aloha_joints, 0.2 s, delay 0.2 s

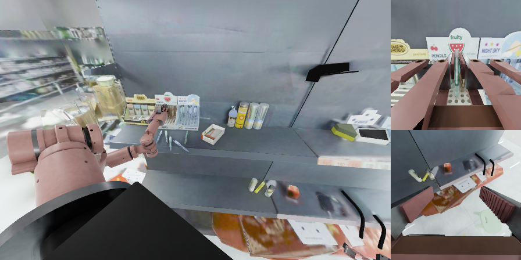R joints -102 85 115 -97 32 45 -16, 566 -443 -216, 72 3 -69, 1 -100 -3, 81. L joints -75 -72 98 -120 65 62 -83, 588 647 155, 86 51 4, 51 -86 -2, 9. Torso joints 379. Base. Head 34 34. Camera 48 29 529, 67 46 -58, 57 -82 0
[-1.313, -1.248, 1.718, -2.091, 1.143, 1.084, -1.443, 0.11, -1.783, 1.479, 2.011, -1.687, 0.559, 0.784, -0.287, 1.00, 0.379, 0.000, 0.000, 0.000, 0.599, 0.599]

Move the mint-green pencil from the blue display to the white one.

[-1.308, -1.250, 1.720, -2.091, 1.132, 1.088, -1.444, 0.04, -1.783, 1.479, 2.011, -1.687, 0.559, 0.784, -0.287, 1.00, 0.379, 0.000, 0.000, 0.000, 0.598, 0.599]
